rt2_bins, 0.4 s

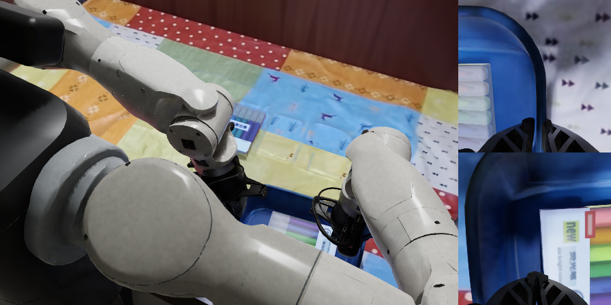R 283 -369 54, 1 1 -100, -5 100 1, 0. L 249 -168 62, 2 -21 -98, -9 97 -21, 3. Camera -168 -356 830, 55 27 -79, 44 -90 0

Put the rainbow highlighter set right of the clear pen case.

0 128 132 110 139 128 132 255 128 128 128 128 128 128 255
